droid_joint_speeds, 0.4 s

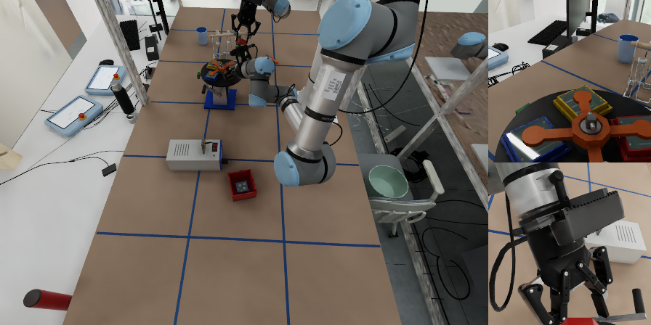R joints 39 -51 121 -78 116 -14, 413 -9 398, 20 61 -77, 97 0 25, 46. L joints -29 -115 -108 -142 -88 -26, 466 51 267, 51 -65 -57, -79 -61 0, 62. Camera 377 1107 1048, 1 -55 -83, -100 -3 1

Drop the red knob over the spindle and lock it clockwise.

[0.11, 0.52, -0.74, -0.97, 0.06, 0.74, 0.93, 0.00, 0.00, 0.00, 0.00, 0.00, 0.00, 0.30]
